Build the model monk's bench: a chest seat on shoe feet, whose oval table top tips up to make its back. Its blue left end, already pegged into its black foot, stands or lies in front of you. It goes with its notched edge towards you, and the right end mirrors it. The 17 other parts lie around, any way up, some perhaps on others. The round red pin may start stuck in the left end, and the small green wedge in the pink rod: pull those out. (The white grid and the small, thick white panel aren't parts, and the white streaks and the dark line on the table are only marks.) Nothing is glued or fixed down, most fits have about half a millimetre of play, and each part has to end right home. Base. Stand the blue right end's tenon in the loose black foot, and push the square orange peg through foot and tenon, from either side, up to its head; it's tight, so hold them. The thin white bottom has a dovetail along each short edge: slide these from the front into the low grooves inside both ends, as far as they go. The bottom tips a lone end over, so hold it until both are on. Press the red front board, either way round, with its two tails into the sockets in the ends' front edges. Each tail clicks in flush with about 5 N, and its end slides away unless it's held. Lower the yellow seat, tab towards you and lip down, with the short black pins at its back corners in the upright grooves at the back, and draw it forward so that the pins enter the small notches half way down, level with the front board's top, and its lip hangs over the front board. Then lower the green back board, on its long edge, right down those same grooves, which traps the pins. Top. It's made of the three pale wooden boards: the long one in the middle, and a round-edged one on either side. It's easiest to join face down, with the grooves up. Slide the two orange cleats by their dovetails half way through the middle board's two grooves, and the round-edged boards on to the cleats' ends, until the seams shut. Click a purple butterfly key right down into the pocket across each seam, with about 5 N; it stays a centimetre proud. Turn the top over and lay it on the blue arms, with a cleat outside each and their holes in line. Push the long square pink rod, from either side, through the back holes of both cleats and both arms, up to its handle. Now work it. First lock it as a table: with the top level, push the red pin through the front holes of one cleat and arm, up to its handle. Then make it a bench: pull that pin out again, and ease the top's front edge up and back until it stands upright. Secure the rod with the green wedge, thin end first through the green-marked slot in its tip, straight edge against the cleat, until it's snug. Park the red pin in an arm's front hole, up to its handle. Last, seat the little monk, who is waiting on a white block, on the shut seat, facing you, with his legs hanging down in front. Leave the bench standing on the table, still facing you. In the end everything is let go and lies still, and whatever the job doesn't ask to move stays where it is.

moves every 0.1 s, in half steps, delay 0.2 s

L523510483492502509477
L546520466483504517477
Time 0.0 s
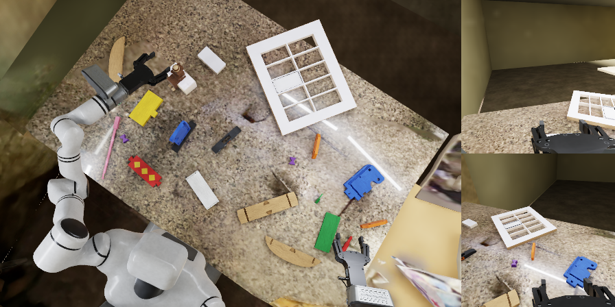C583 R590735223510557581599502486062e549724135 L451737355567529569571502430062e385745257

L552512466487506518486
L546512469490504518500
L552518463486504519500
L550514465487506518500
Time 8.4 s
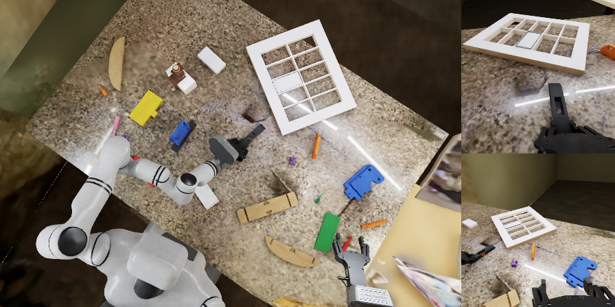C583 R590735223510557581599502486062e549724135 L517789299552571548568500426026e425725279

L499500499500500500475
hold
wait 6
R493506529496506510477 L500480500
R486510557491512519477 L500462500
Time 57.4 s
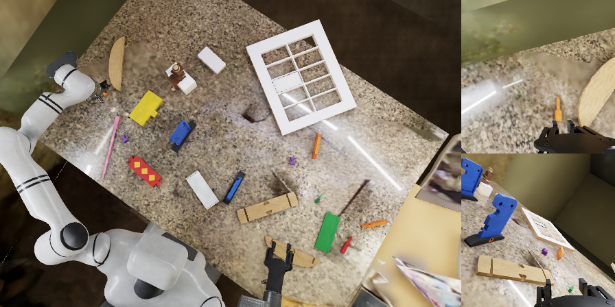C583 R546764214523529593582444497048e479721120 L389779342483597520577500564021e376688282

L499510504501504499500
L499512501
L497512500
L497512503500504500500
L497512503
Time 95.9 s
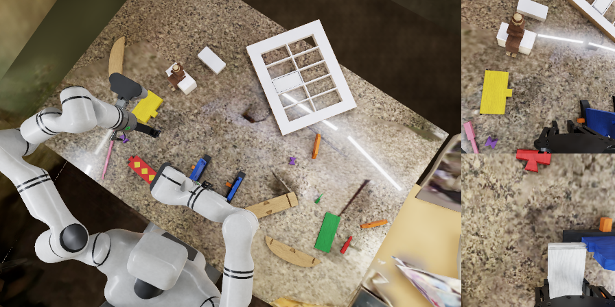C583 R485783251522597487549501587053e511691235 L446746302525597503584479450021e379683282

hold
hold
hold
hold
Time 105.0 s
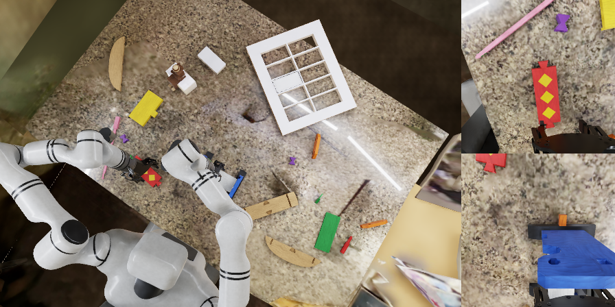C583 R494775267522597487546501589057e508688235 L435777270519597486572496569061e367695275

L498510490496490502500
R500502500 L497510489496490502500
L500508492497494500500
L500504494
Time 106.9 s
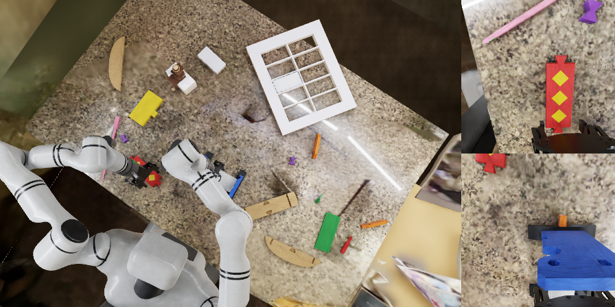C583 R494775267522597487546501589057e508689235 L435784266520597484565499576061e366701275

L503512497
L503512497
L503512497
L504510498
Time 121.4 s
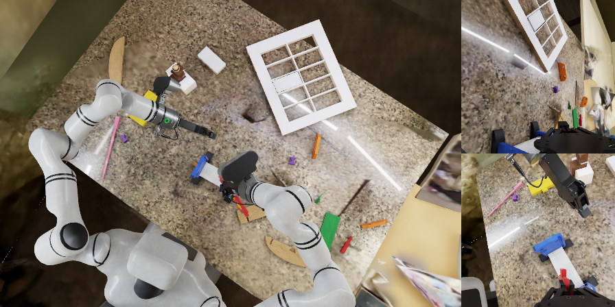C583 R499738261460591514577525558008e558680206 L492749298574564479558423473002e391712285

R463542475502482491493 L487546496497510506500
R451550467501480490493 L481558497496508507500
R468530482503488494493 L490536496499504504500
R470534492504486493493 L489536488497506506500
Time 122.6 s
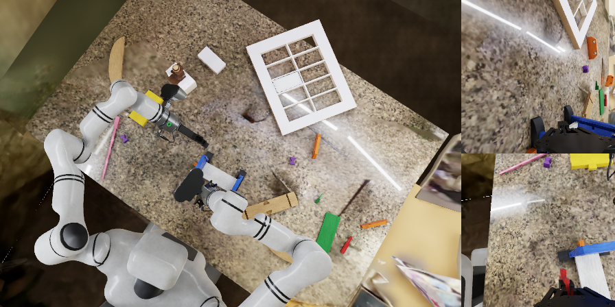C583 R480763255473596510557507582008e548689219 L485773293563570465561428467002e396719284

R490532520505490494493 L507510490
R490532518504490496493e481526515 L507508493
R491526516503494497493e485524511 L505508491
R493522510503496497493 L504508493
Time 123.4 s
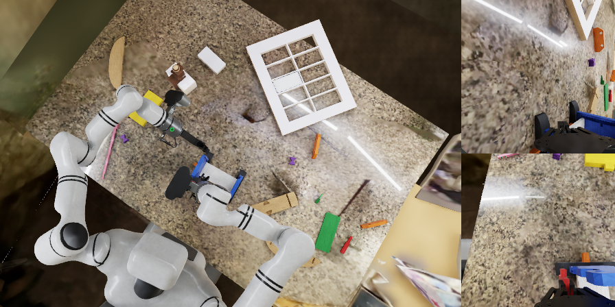C583 R476774261478597513547499588008e542696225 L486778289561570463562429467002e398723282

R503510508 L505510491
R503510508 L505510491
R502508504 L504508493
L503504497
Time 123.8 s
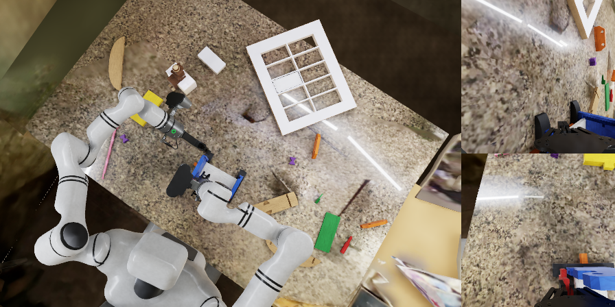C583 R477776262478597513547499588008e541697225 L487779288561570463562429467002e398724282

hold
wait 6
R503500505 L500502497
R505498510 L498502493
R505498507 L497502492
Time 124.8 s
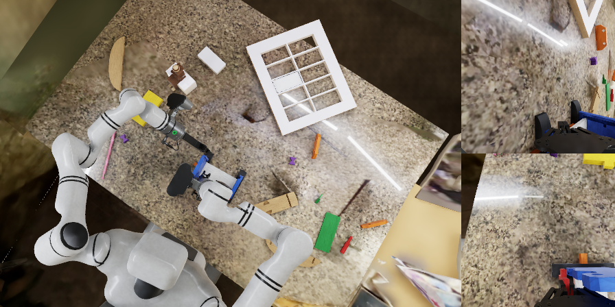C583 R477777263478597513547499588008e541698225 L487780287561570463562429467002e398724281

R502498504 L497504492
R502498504 L498504496
R502498504
R502500504
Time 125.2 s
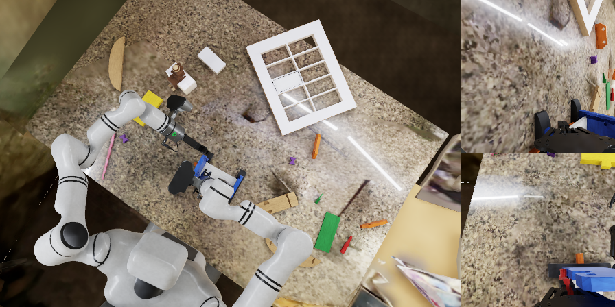C583 R478777264478597513547499588008e541698225 L487780286561570463562429467002e397725281

R505500507
R505498510
R505498510 L499500499
R505500510 L496500496
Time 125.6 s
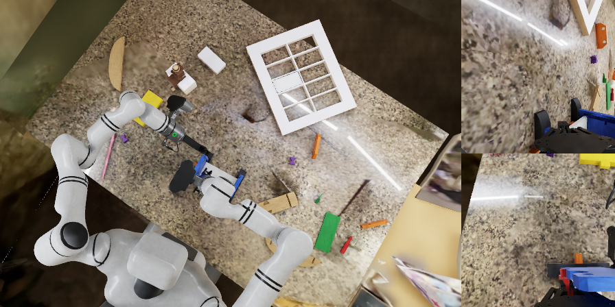C583 R478777265478597512547500588008e541698225 L487780286561570463562429467002e397725281

R508500512 L495500493
R509500514 L494500492
R500500500500500500493 L500500500
L500500500500500500500
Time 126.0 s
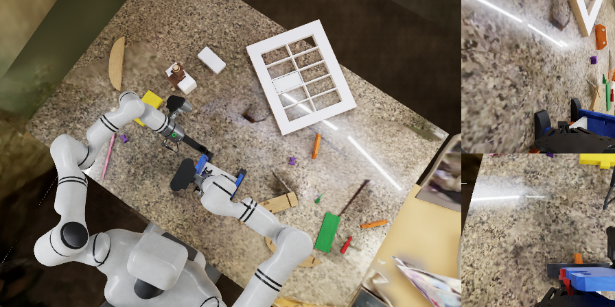C583 R478777265477597511547501588008e541698225 L487780286562570464562429467002e396725281

hold
hold
hold
hold
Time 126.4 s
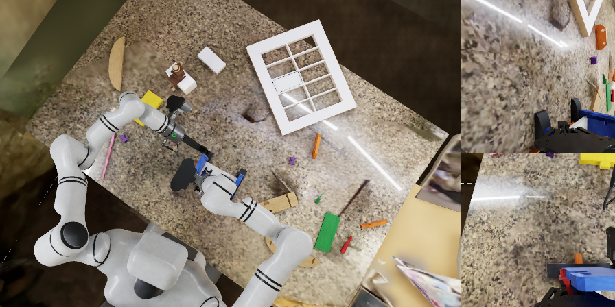C583 R478777265477597511547501589008e541698225 L487780286562570464562429467002e396725281

L497498500
L494498500497502503500
R502500504 L494498500
R505500507
R506500508
R506500511
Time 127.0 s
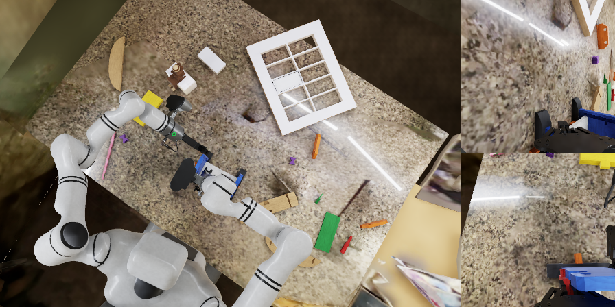C583 R478777266477597511547501589008e541698225 L486780286561570463562429467002e397725281

R508500512 L498498496
R509500514 L498500493
R511500515 L497500492
R511500518 L497500489
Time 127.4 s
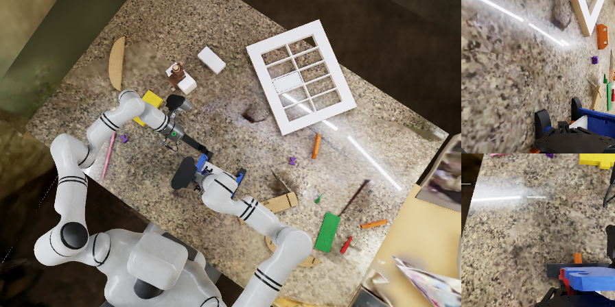C583 R478777266476597510546502589008e541698225 L486780286561571463562429467002e397724281

R512500519 L494500486
R511500518 L494502486
R514500520 L493502483
R515500522 L493502481
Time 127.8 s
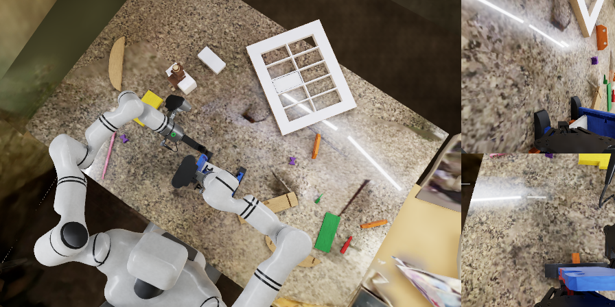C583 R479777267476597510546503589008e541698225 L486780286561571464562429467002e396725281

R516500525505502497493 L492502479
R500500500500500500493 L500500500500500500500
hold
hold
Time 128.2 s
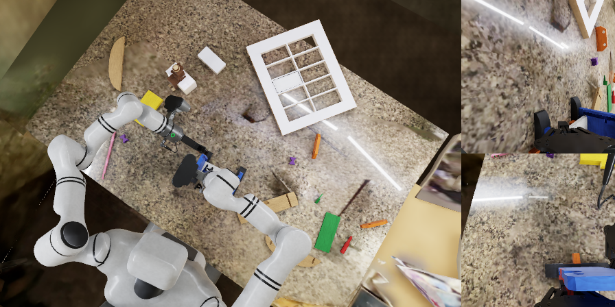C583 R479777267475597509545504589008e541698226 L486780286562571465562429467002e395725280

hold
L500500497500500500505
R503500503500500500514 L501500499
R501500501500500500508 L500500500
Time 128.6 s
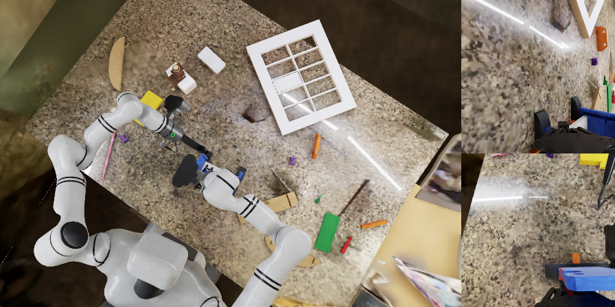C583 R479777267475597509545504589008e541698225 L486780286562571465563429467002e395725280

R501500501500500500505
hold
hold
hold
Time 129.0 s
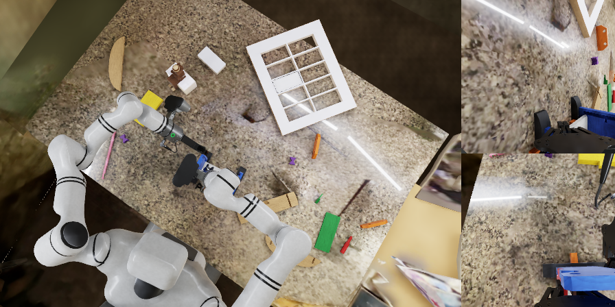C583 R479777267476597509546503589016e541698225 L486780286561571465563429467003e396724281

R504474496 L498490520499502501500
R511450494 L495480539497504503500
R511446488498512509500 L507474549500500506500
R509454478494524513500 L515476546503498508500
R514462467490528518500 L525478538506498508500
R513462461490528520500 L530482532508498509500
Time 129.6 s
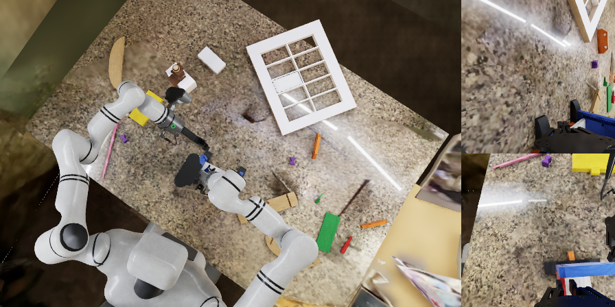C583 R480769266472596509551507586015e544695223 L486777292558572463564431467003e401719284

R519466455490530520500 L537484522508498509500
R517466454490530520500 L542486513506500508500
R520470451490532520500 L544490502506500508500
R521474452490532520500 L545490495506500508500
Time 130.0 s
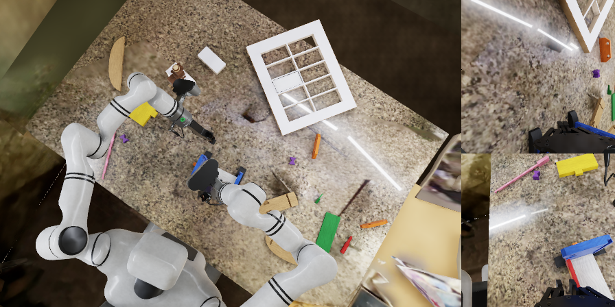C583 R483761258460591509566521572015e554695214 L492774297554577466569437465003e411713287

R523482453490530520500 L545492489506500508500
R523486456490530520500 L545494486506500508500
R525494463488530519500e531528420 L542494483505500507500
R525502469487532521500e524534419 L541494481505500507500
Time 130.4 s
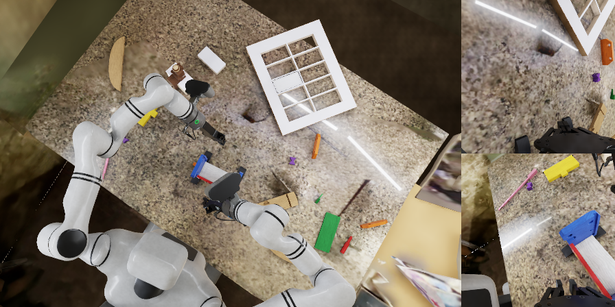C583 R487756248450585513576536554015e564696199 L500772296549582469573442464003e420709287

R527512473488532522500 L538496478506500508500
R527518479488532522500 L538496475506500505500
R528522487488532522500 L535496473506502505500
R528524490488530522500 L531498469506502508500
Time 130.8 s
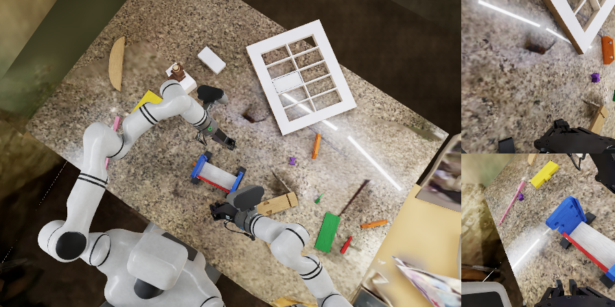C583 R492757243441578520579551533015e568702183 L507771291544585471577448463003e427706285

R527526494491532522500 L526500465506500508500
R525528499491534522500 L523502462505500507500
R523530502491532522500 L519510464505500507500
R522532506491532522500 L516514464505500507500
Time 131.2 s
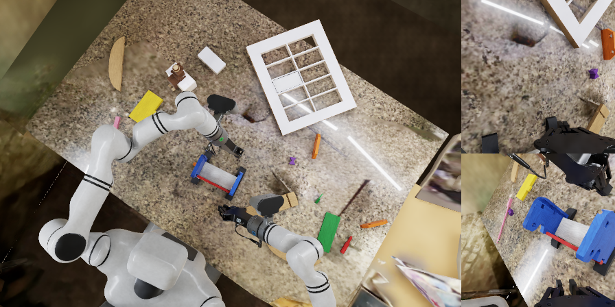C583 R498762242435571529576565511015e568709168 L512771284539588474580454462003e433705283

R516534506491532522500 L513518471503502505500
R513534504493532523500 L512518478502502504500
R509534502493532523500 L508516488
R507534501493534523500 L507512493
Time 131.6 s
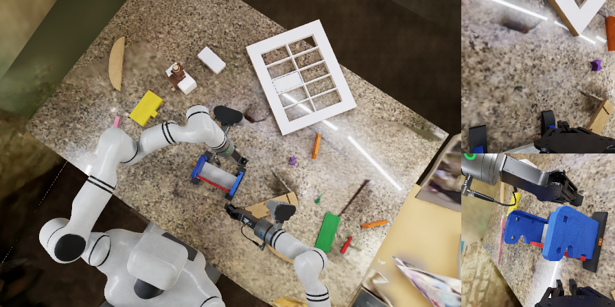C583 R502769243433563540565575491015e564716157 L515775277534591475582458461003e436705282

R503532503493532523500 L505510497
R499530504493532523500 L504512498
R497516503495520514500 L503508500
R496510507498514511500e475526486 L503508500
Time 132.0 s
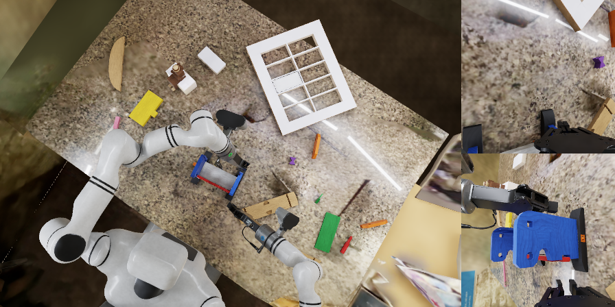C583 R504776244435555552549583473015e558723147 L516777275533591475582459460003e437706281

R495510514498516511500e475528489 L504508501
R492512512498516511500 L503508500
R492508512500508506500 L503506500
R492504512 L504506501
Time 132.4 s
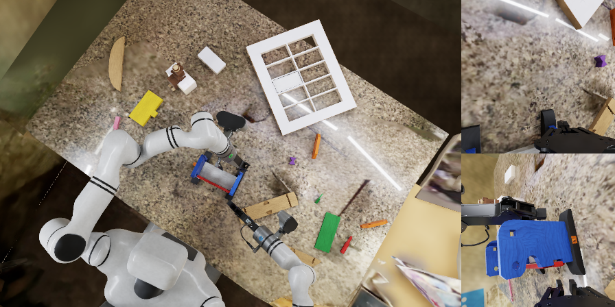C583 R504779245438551559538586466015e553728144 L516778274533591475582459460003e437707281

R494502513 L504506501
R492502515 L503506503
R494502513 L503506503
R495500509 L503504503
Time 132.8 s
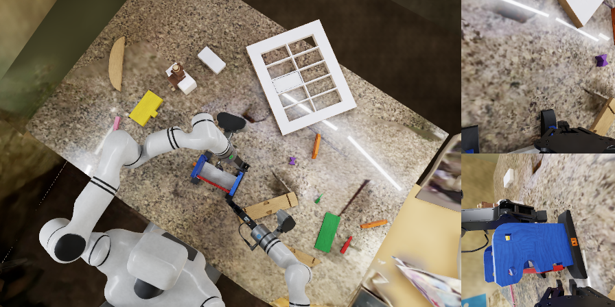C583 R503781247438551560536586465015e551730144 L516779274533591475582459460003e437708280

R496498504 L503502503
R499498501 L502502504
L502502504
R499496501 L502500504
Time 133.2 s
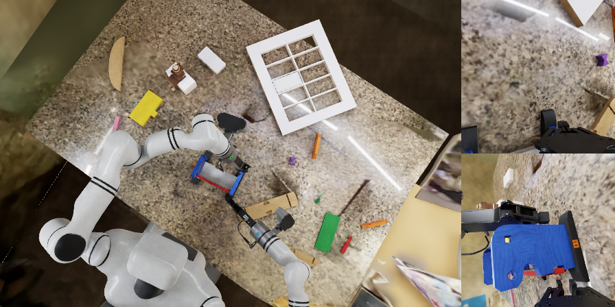C583 R502781249438551560536586465015e551731145 L516780273533591475582459460003e438708280

R496496502 L502500504
R496496502 L502500504
R497496500 L502500504
R497496500 L502500504
R496496502 L502500504
R496496502 L502500504
R499496501
R499496501
R497496500
R497498500
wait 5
R499498501501498501491 L499502499
R499498501500498500491 L498502496
R502500504499500501495 L498502493
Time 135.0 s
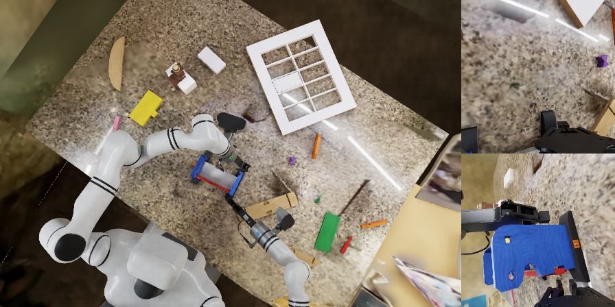C583 R502781249438550560536587465013e552731145 L516780274533591475582459461003e437708280

R505500507 L498502493
R506500508 L498504493
R505500510 L498504493
R505500510 L498502496
